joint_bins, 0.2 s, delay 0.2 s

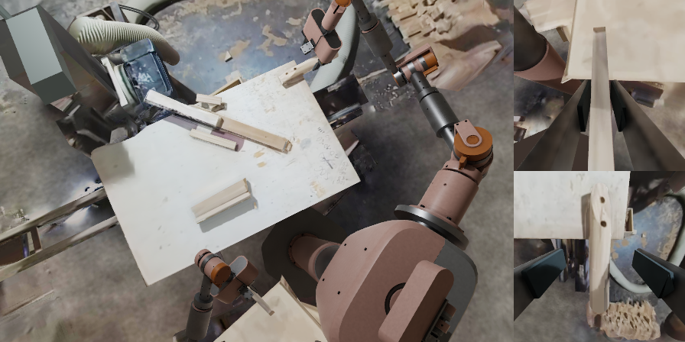R joints 147 -49 -100 -73 50 123 -60, 502 -540 152, 8 16 -98, 88 -48 -1, 77. L joints -123 -79 151 -108 -78 126 101, 227 229 78, -61 13 -78, 21 98 0, 21. Camera 339 37 1275, 8 -13 -99, -83 -56 0

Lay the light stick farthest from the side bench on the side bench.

128 128 128 128 128 128 128 254 148 127 136 107 137 144 140 0
